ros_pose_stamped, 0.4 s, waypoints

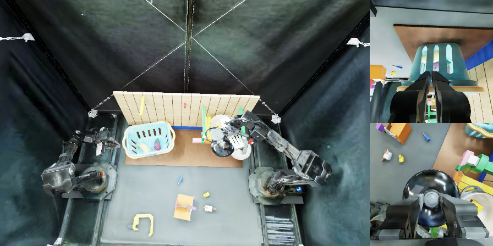R 139 -182 293, -15 26 -95, 92 40 -4, 26. L 177 362 112, 4 -76 -65, 100 5 -1, 0. Camera -216 12 1228, 44 -1 -90, 2 -100 2
right_pose: {position: {x: 0.1391, y: -0.1817, z: 0.2929}, orientation: {x: -0.544, y: -0.825, z: -0.069, w: 0.137}}
right_gripper: {position: 0.0257}
left_pose: {position: {x: 0.1773, y: 0.3622, z: 0.1124}, orientation: {x: 0.625, y: 0.660, z: -0.288, w: 0.301}}
left_gripper: {position: 0.0000}

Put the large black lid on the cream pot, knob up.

right_pose: {position: {x: 0.1701, y: -0.1931, z: 0.3489}, orientation: {x: -0.651, y: -0.744, z: -0.098, w: 0.117}}
right_gripper: {position: 0.0000}
left_pose: {position: {x: 0.1775, y: 0.3621, z: 0.1126}, orientation: {x: 0.624, y: 0.661, z: -0.288, w: 0.301}}
